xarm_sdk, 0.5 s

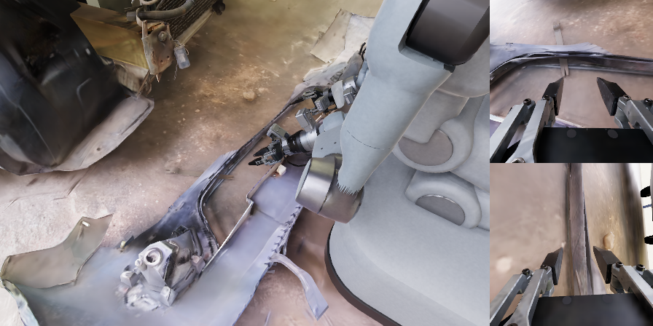R 393 -275 37, 75 35 -56, 60 -3 80, 45. L 362 53 77, 73 32 -61, 25 -95 -21, 47. Camera -46 689 954, 37 -53 -76, -82 -57 0
right.set_servo_cartesian([393.3, -275.5, 36.6, 125.0, -13.6, 105.6])
right.set_gripper_position(375)
left.set_servo_cartesian([362.5, 53.0, 77.3, -160.8, -50.1, -0.4])
left.set_gripper_position(395)

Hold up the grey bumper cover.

right.set_servo_cartesian([395.7, -275.1, 35.7, 125.1, -13.6, 105.6])
right.set_gripper_position(366)
left.set_servo_cartesian([363.3, 52.8, 77.2, -160.8, -50.0, -0.5])
left.set_gripper_position(404)
